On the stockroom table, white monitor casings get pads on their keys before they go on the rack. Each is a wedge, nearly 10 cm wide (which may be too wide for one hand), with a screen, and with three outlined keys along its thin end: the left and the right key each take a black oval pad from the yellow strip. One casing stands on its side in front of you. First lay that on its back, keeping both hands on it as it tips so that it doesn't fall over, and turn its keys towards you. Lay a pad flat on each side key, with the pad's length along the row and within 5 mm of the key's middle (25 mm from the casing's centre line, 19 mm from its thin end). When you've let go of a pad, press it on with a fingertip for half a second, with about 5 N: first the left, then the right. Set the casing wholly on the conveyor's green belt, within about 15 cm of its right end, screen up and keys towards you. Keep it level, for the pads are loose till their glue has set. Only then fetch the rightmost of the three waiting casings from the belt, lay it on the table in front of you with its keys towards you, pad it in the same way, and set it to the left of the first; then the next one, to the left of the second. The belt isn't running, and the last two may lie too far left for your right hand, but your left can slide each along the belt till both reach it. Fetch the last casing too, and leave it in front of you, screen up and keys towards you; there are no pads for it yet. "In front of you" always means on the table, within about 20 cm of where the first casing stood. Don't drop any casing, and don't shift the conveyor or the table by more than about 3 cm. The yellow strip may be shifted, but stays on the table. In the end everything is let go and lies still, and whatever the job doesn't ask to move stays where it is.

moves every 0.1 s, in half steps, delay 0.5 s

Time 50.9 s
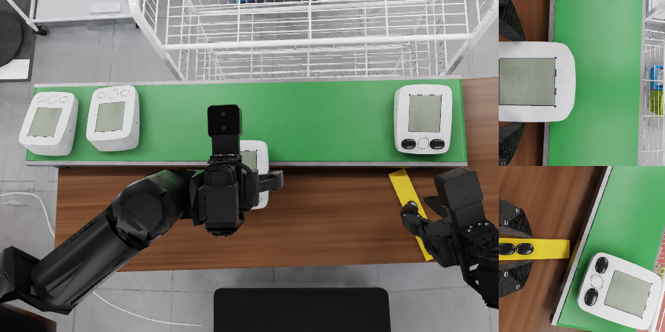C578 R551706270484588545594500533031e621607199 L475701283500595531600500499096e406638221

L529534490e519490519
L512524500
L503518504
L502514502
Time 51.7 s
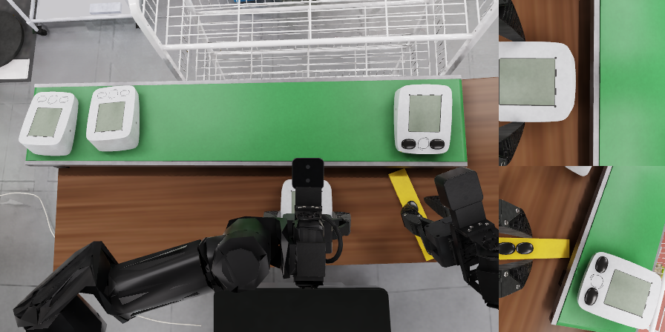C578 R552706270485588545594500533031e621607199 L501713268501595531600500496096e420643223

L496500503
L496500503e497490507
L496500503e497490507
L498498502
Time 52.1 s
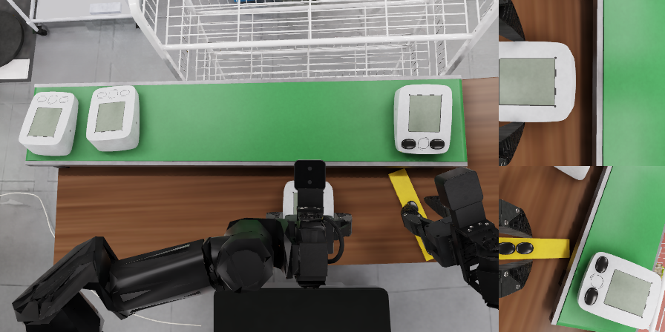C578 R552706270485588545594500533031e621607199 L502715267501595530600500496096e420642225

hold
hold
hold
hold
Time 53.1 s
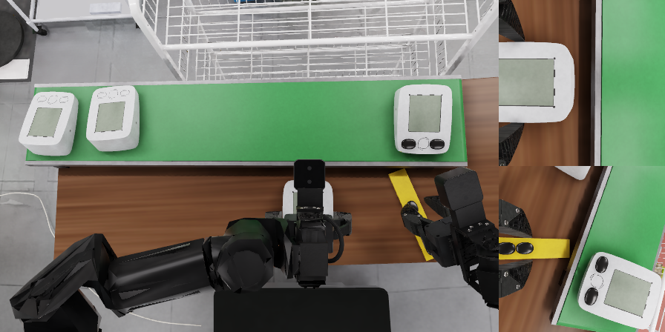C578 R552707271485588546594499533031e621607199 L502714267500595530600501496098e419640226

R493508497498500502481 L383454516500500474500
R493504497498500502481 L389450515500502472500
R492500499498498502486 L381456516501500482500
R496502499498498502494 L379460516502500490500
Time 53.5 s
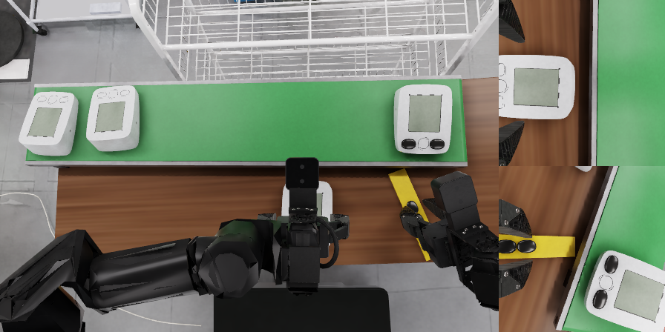C578 R552712270486588545594499533031e620609199 L499702266504595530600497496098e412635226

R490480498500496500500 L383466514500500498500
R483458494502492500500 L377470519501500506500
R446450488506470499500 L392474518501500508500
R418460480509452495507 L399478515501498510500
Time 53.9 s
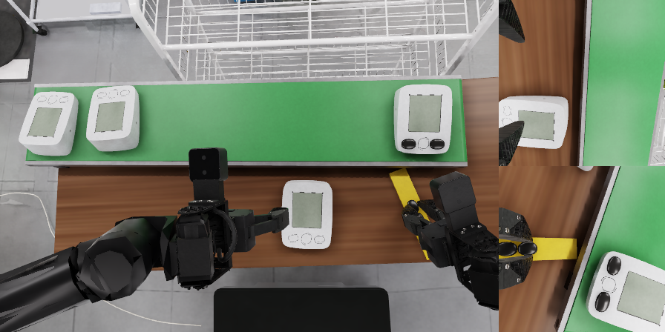C578 R552713270485588545594500533016e620610199 L475693269522593530598478496098e386622215

R397464475509446495500 L435484510501500506500
R395468471510444497500 L459490508501500504500
R395474471510444497500 L484494504
R398480469509444495500e466526546 L496496503
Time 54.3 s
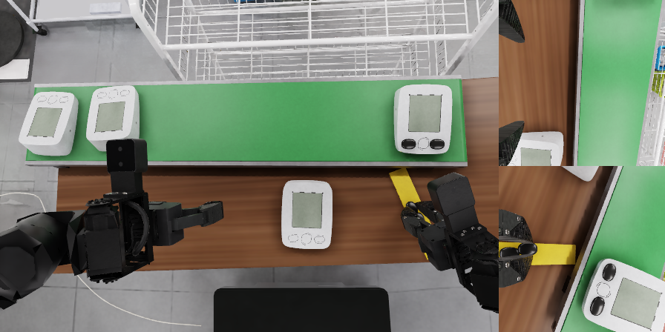C578 R549709268483588544592498539015e620608200 L450687271522593530598478496098e373610203

R396484469509442495500e461530548
R396488467509444495500
R396494467509444495500
R398498467509444495500
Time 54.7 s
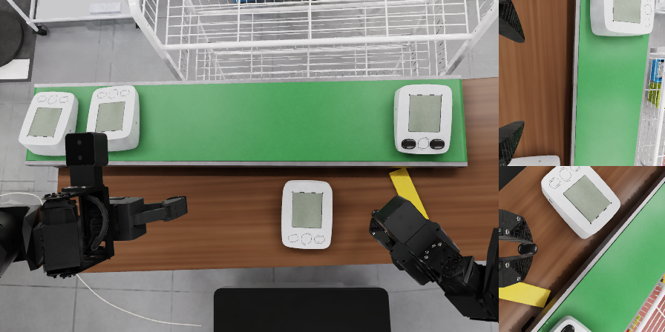C578 R531702263471586541571490570015e617610206 L437684273517594530598483496098e370605198

R417506472507454495500
R434510478505462495500
R466518491502480498500
R486522500500492500500e488514504
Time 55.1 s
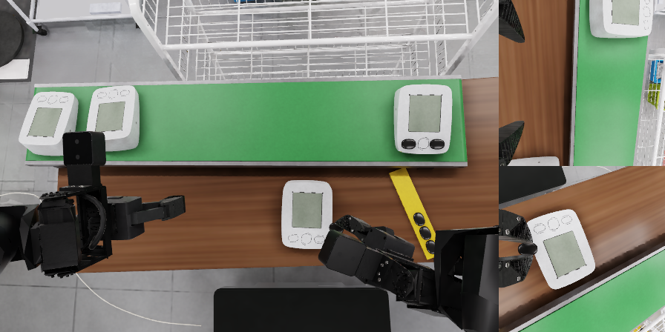C578 R511700257460585533536481591015e609614217 L437684273517594530598483496098e370605198

R498522502
R495516495
R495508497
R495504495
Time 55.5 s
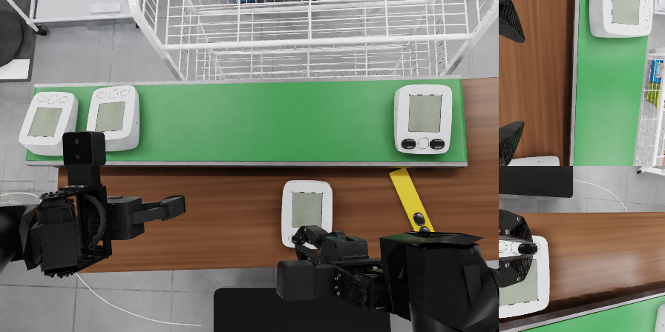C578 R496702253454585525506475597015e599616226 L437684273518594530598483496098e370605198

R495500495
R495500495
R495500495
R497500496
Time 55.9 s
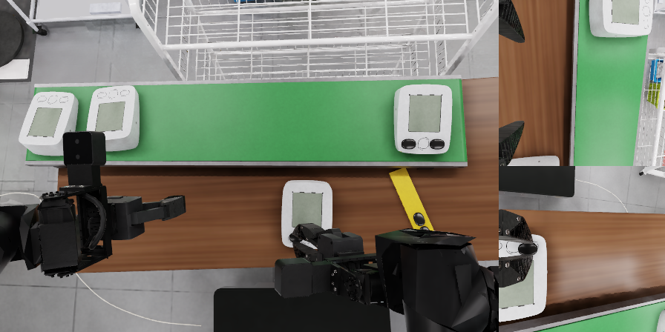C578 R495705254454585524505475597015e598617226 L437684273518594530598483496098e370605198

hold
hold
hold
R496506501502502498500
R494512499
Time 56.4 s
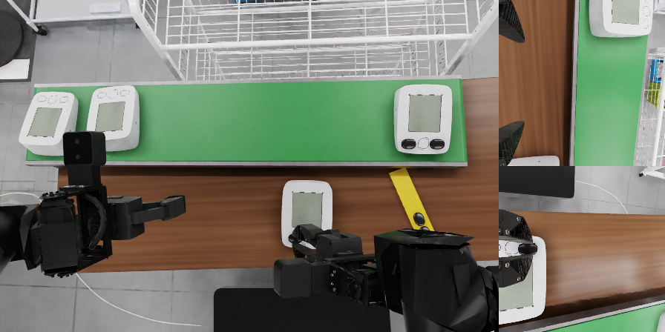C578 R495705253453585524504476597015e598618227 L437684273518594530598483496098e370605198

R494512501
R501510506
R500506502
hold
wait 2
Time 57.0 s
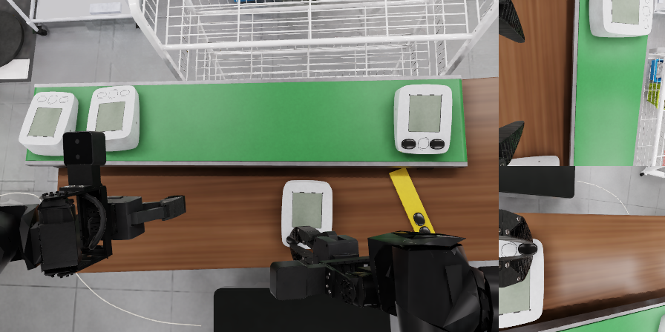C578 R494707253454586524505475597015e596619227 L437684273518594530598483496098e370605198

hold
R502500500500502500521
R502500500500502500521
R500488500500502500516
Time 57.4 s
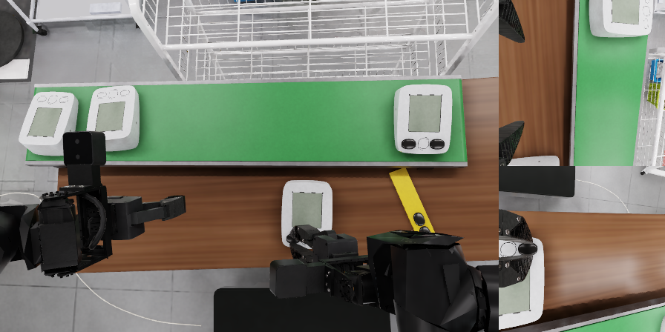C578 R494708254454585524505475597015e596619227 L437684273518594530598483496098e370605198

R498476498500502500506
R495488483
R495506466
R497518470
R498518488
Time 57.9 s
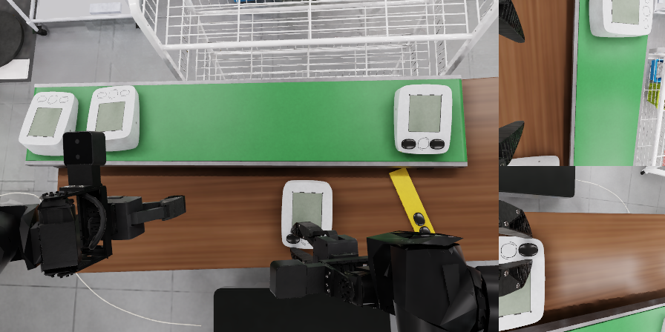C578 R494708253455586524505475597031e596620227 L437684273518594530598483496098e370605198

R500514502
R504514499
R502508498
R504506497
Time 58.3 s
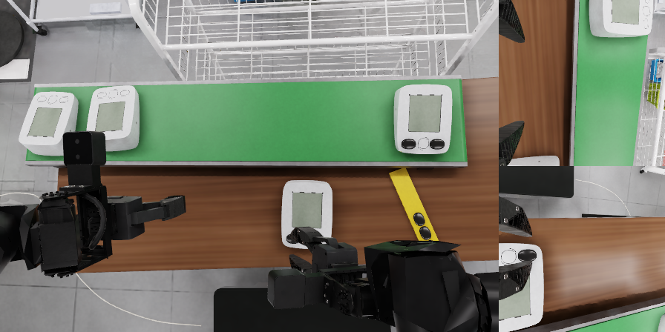C578 R493707250455585525506475597034e596621226 L437684273518594530598483496098e370605198

R504506499
R504506499
R504506499
R506506499
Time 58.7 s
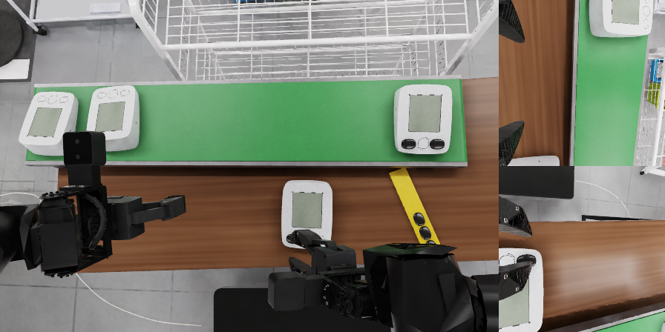C578 R493709249454585525506475597035e596621226 L437684273518594530598483496098e370605198

R506506499
R506506499
R506506499
R506506499
R506506499
R506506499
R506506499
R505482493
R504460489
R529456504499516504500
R557468518497534507500
R588488521493548505500
R597492524491552507500
R605500527489556508500
R607502526489556508500e555484423
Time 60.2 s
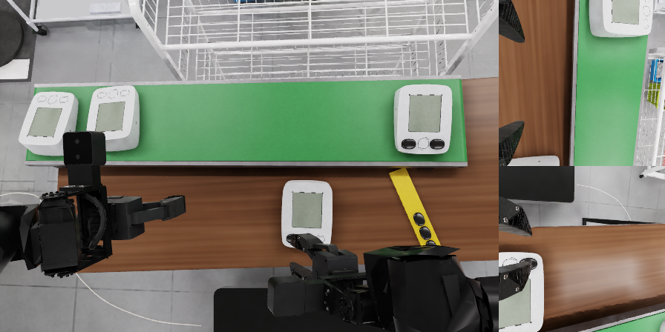C578 R494705248455586525508476597035e598620225 L437684273518594530598483496098e370605198

R607506526491556505495e547482426
R609510526491556505495
R609514524489556508500
R613518527491556505500
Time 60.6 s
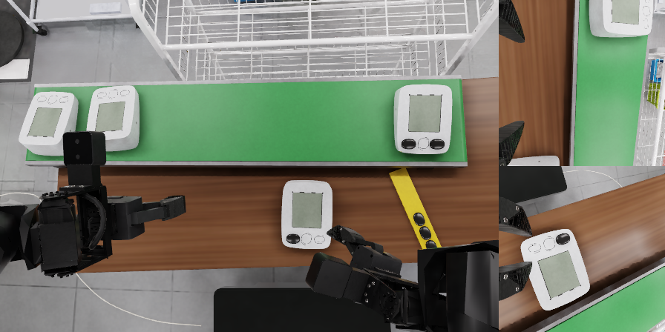C578 R511701252461585535541483590035e609618213 L437684273518594530598483496098e370605198

R601518523490550503500
R590514519492544503500
R563508515496530503500
R542508508496520501500
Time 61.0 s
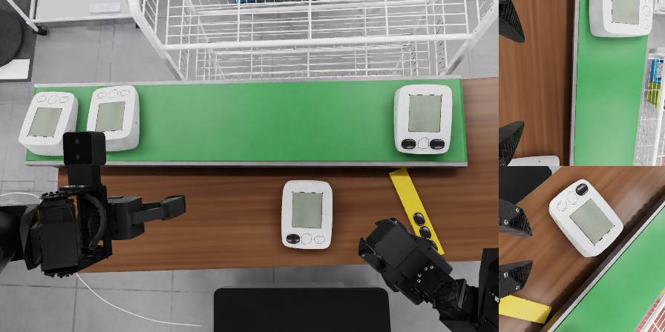C578 R532702257471586542574493567031e619614200 L437684273518594530598483496098e370605198

R519504505498510500500
R511500504
R506498501
R504498501
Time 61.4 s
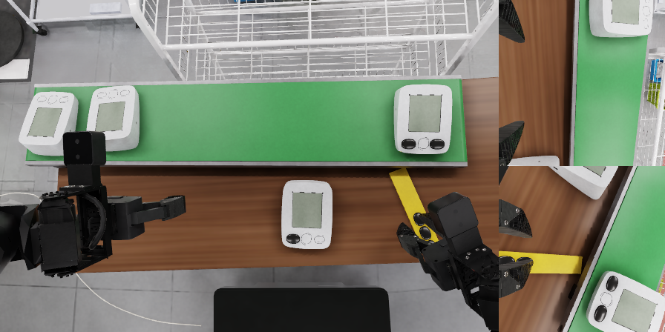C578 R550705262482588545592499539031e623608192 L437684273518594530598483496098e370605198

hold
hold
hold
hold
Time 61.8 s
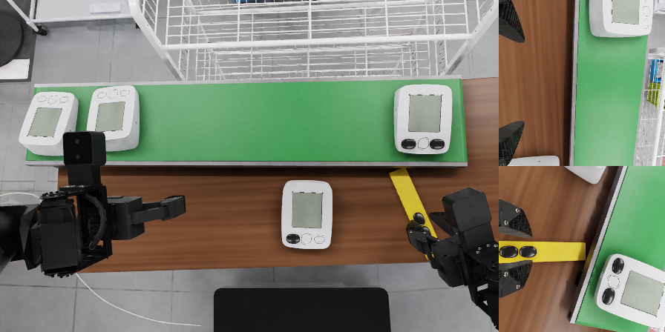C578 R553706263484588545594500533031e623607191 L437684273518594530598483496098e370605198

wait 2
R502518502
R503536504
R500538500
R497526496
R498518498
R498514498
R498508498498500500481
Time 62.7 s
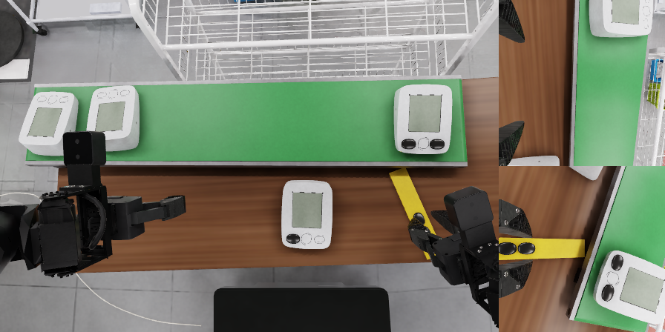C578 R554708264485588545594499533031e623608191 L437684273518594530598483496098e370605198

R496504499498500500481
R496502499500498500486
R498502500500498500494
R493480497500496500500
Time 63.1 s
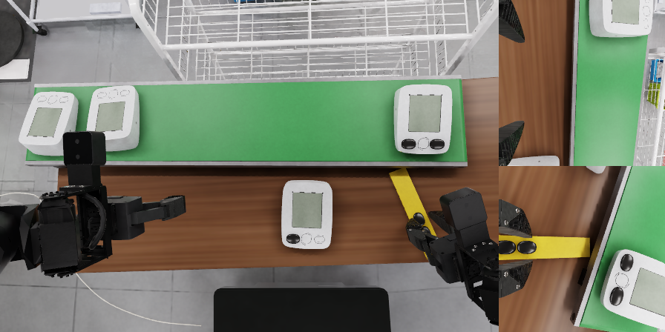C578 R555712264485588545595499533031e622610192 L437684273518594530598483496098e370605198

R487458496502492500500
R457452494508470497500
R431462488509452493507
R415466485509446495500
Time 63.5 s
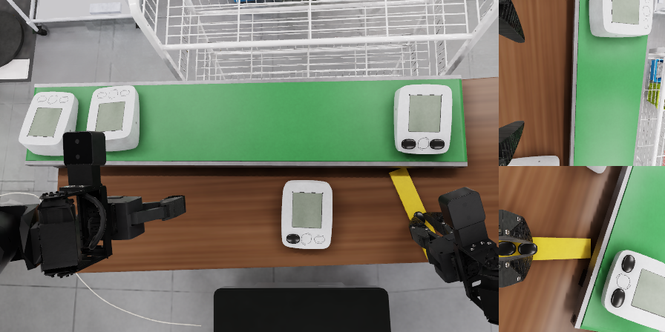C578 R554713264485588545594500533015e622610192 L437684273518594530598483496098e370605198

R411466485511446494500
R412472483511444494500
R410478479511444494500
R416486480511446494500
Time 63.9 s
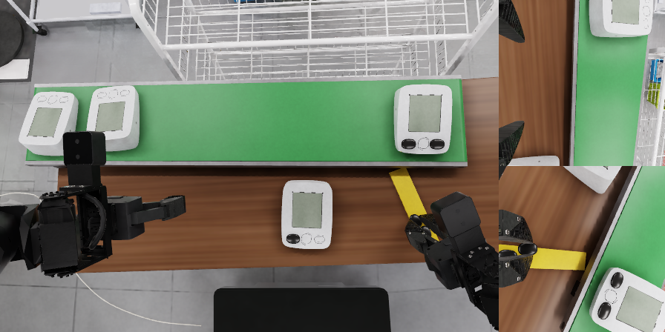C578 R549707261480588544588497547015e622609193 L437684273518594530598483496098e370605198

R412492477509444495500e468534541
R416498478509444493500e464534544
R412498477509444495500
R430510480507454495500
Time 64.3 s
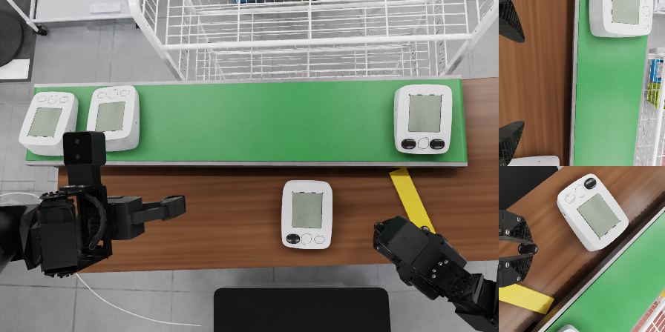C578 R532701258468586540563488577015e619612200 L437684273518594530598483496098e370605198

R446520488505464495500
R473526498504482497500
R493526505
R501518504
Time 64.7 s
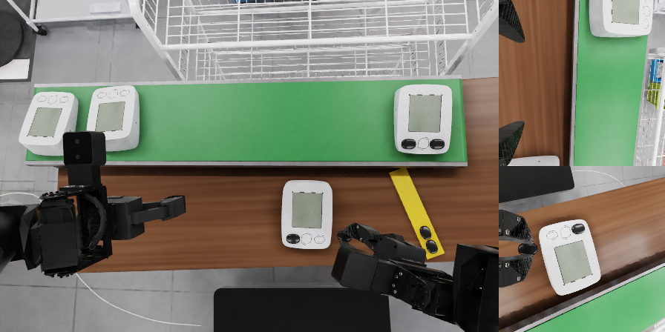C578 R513700253457585529521478595015e612618209 L437684273518594530598483496098e370605198

R498506498
hold
hold
hold
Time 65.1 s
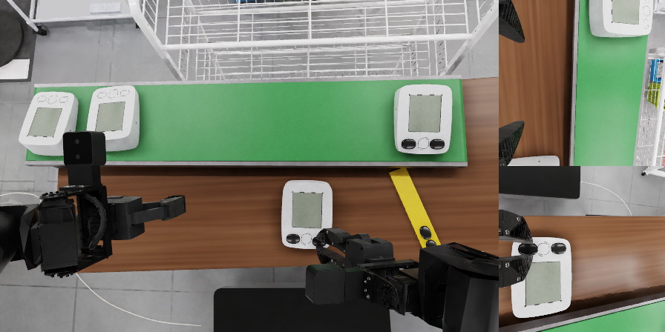C578 R506704252454585525506475597015e608620215 L437684273518594530598483496098e370605198

R500506498
R500512500
R502514500
R500510500
R500506500
hold
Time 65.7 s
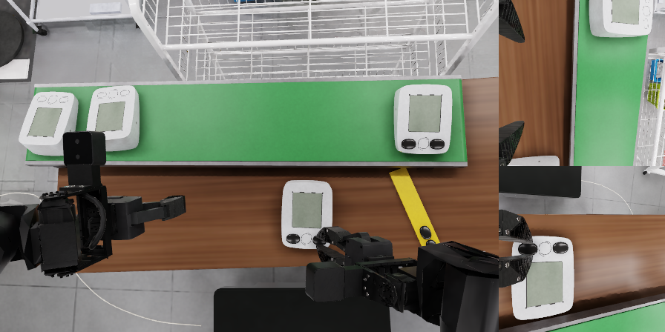C578 R506706253454585525506475597015e608620215 L437684273518594530598483496098e370605198

hold
hold
R500500498498498500521
R500500498498498500521
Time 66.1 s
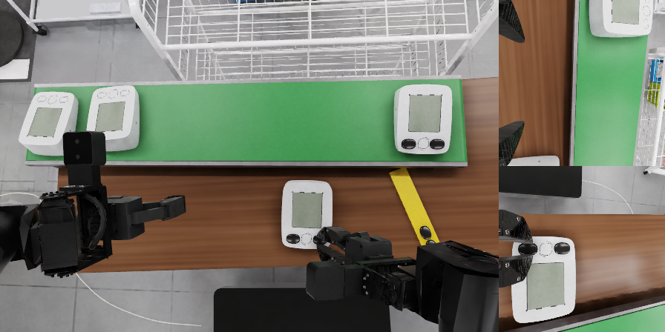C578 R506707253454585525506475597015e607621214 L437684273518594530598483496098e370605198

R500488502502500498516
R500478500500500498507
R491488481
R493506465
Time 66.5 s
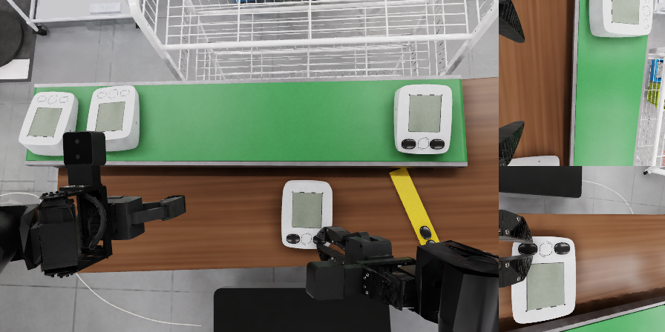C578 R506708252454585524505476597019e607620215 L437684273518594530598483496098e370605198

R495518468
R498518488
R500514502
R504512497
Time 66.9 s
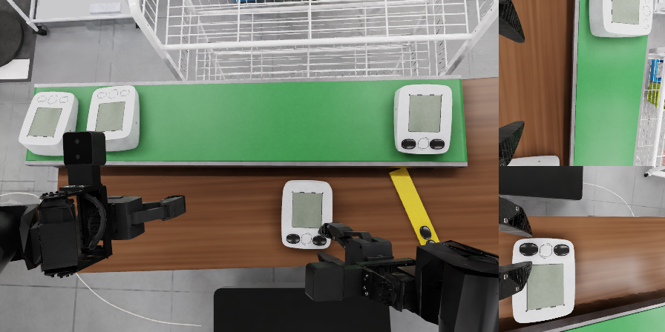C578 R506706252455586524505475597035e607620215 L437684273518594530598483496098e370605198

R501508496
R503506495
R503506495
R503506495
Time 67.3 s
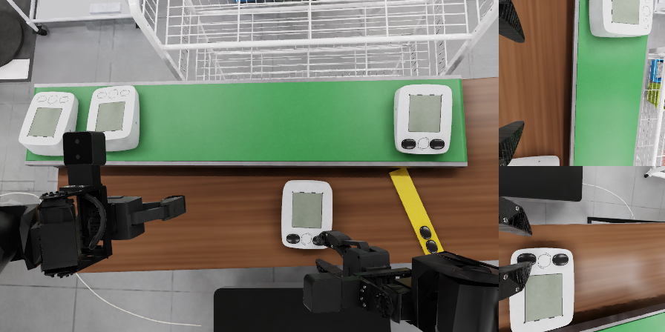C578 R506708249455586524505475597035e607622214 L437684273518594530598483496098e370605198

R503506495
R503506495
R503506495
R503506495
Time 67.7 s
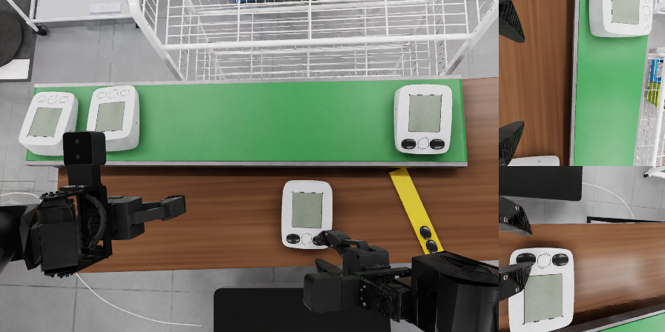C578 R505709249454585524505475597036e607622214 L437684273518594530598483496098e370605198

R503506495
R503506495
R503506495
R503506495
R503506495
R503482491
R500460486498502500500
R495458495495516509510
R494474501490528516510
R496494501485540519522
R494500503483546523518
R496506503481548523527
R498508502481548521519
R497508505482548517527
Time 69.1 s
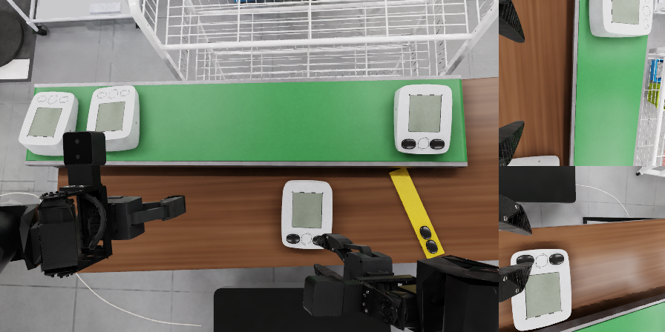C578 R505703247453585525514479597040e608622212 L437684273518594530598483496098e370605198

R498510502482548515520e494536460
R492510501483546511520e483544466
R491512497483546507513
R490510500482546503507
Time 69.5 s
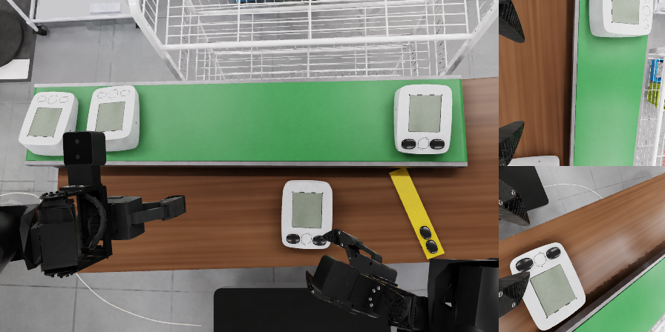C578 R503702247449580532547495588066e610627204 L437684273518594530598483496098e370605198

R492514499481546497500
R488514502482544491500
R488514500482544489500
R486514502482544487500
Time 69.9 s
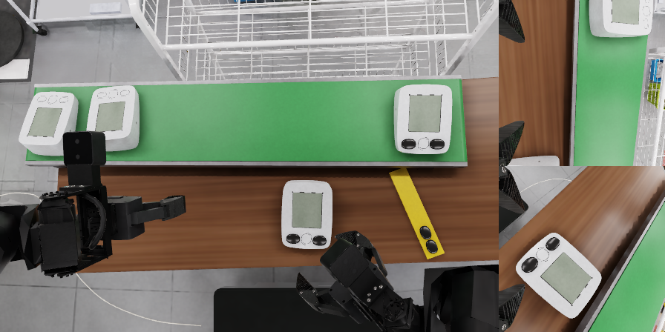C578 R503704248455580539575510566092e608634198 L437684273518594530598483496098e370605198

R488516500480544487500
R486514502484540488500
R490514501486534488500
R492510499489524494500
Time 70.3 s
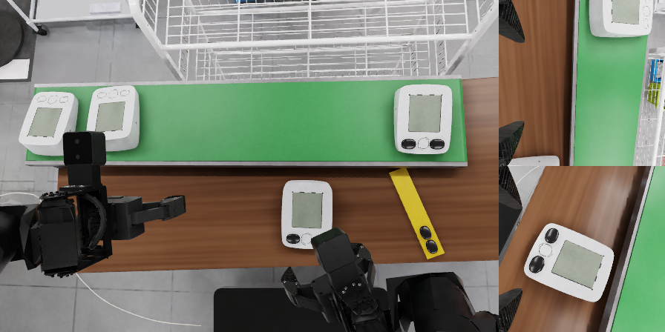C578 R502707249474587541593511535098e598645197 L437684273518594530598483496098e370605198

R515504518498514488500e503424615
R510502515501504492500
R500498510
R496498503
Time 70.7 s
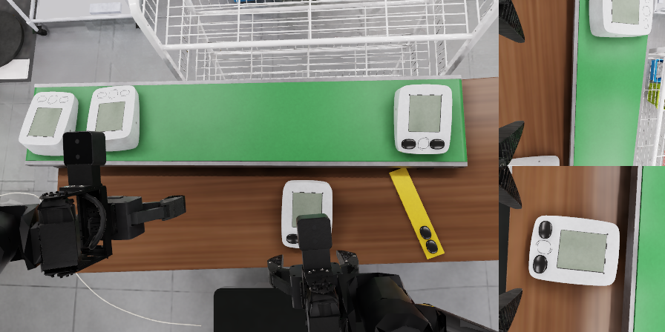C578 R500710248495594534600504504098e584652200 L437684273518594530598483496098e370605198

hold
hold
R498510510
R498522516500502502500
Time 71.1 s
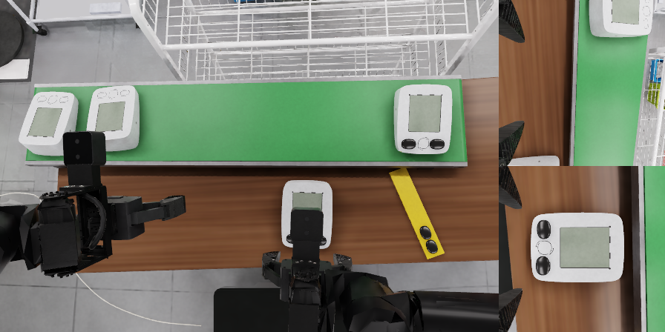C578 R500712249503595530600499495098e583642217 L437684273518594530598483496098e370605198

R501526520
R499522520502500502500
R499514522e499482520
R504506526e498476529
R505498534
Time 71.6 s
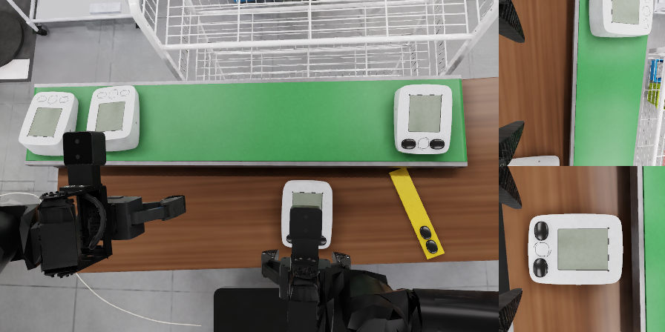C578 R500713250502595531600500494098e583642218 L437684273518594530598483496098e370605198

R503496532
R501494530
R499492533
R501492532e498476525
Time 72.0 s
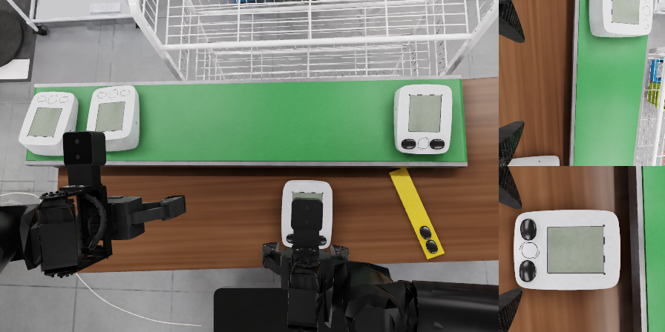C578 R500717254501595531600501494098e583641220 L437684273518594530598483496098e370605198

R501492532e496472527
R503490536
R501490532
R500492524
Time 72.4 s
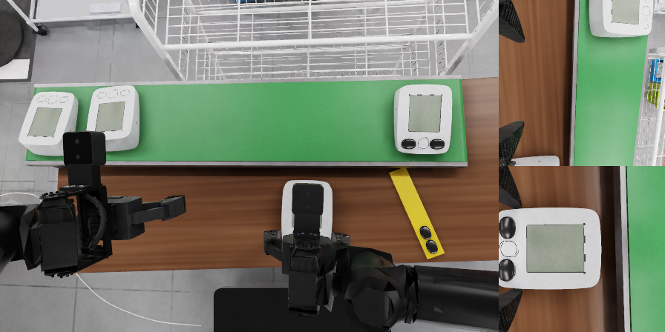C578 R501716259502595531600500494098e582638223 L437684273518594530598483496098e370605198

R499494520
R500496510500500500487e498482514
R499496506500500500487e498480516
R499488504502500500489
